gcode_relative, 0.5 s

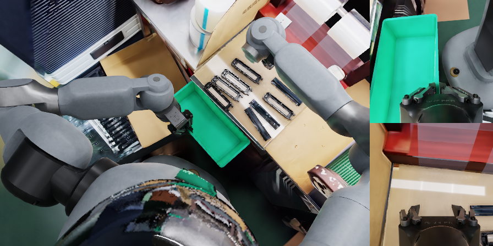R 566 4 40, 29 -7 -96, -26 -97 -1, 70. L 239 85 -52, -1 -43 -90, -94 32 -13, 7. Camera 82 20 998, 17 10 -98, 50 -87 0

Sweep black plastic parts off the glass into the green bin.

T1 G91 G1 X0.0 Y0.1 Z-0.1 A0.0 B0.0 C0.0 S69.5
T2 G91 G1 X-0.5 Y-0.7 Z-0.2 A0.0 B0.0 C0.0 S0.4
